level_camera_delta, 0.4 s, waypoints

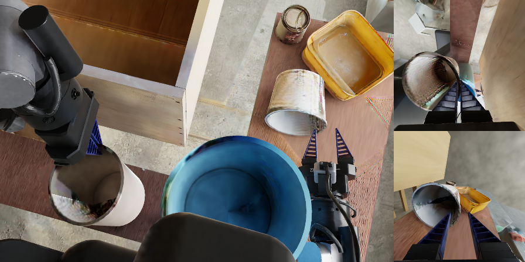R 293 996 223, 4 9 99, 96 -29 -1, 45. L -167 746 138, 14 96 -24, 14 22 97, 8. Camera 1083, 0 97 22, 100 0 0

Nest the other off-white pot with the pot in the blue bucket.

R501503540500500500499 L500500500500500500492
